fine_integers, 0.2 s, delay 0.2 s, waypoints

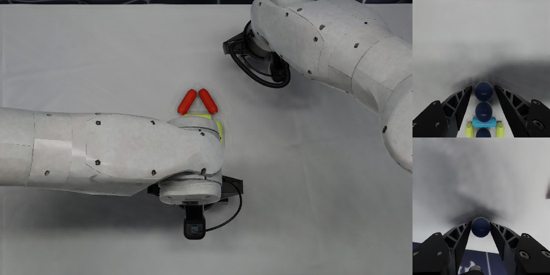R 596 -93 22, 27 7 -96, -26 97 0, 34. L 306 16 21, 0 0 -100, 0 100 0, 45. Camera 148 -4 847, 31 1 -95, 0 -100 -1
59611,-9279,2243,-3782,28376,567,3414,30625,1583,2114,-13,-31403,0,4459

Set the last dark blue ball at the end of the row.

52611,-6279,8243,-3926,29289,406,2374,30625,6583,8114,1,-31400,-11,4404
